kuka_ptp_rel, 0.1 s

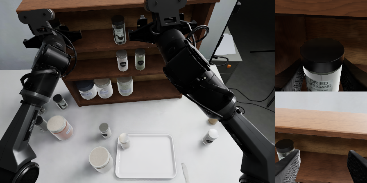R joints 51 97 -119 -51 50 42, 424 -72 533, 98 11 -14, 12 -99 2, 63. L joints -16 100 -115 51 48 -50, 510 241 462, 97 19 -18, 19 -98 0, 43. Camera 9 -3 778, 58 -2 -81, -6 -100 -2

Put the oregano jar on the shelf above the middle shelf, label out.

R: GRIP(63.5)
L: PTP_REL {A1 0.26, A2 0.62, A3 -0.66, A4 -0.25, A5 -0.15, A6 0.25}
L: GRIP(0.0)
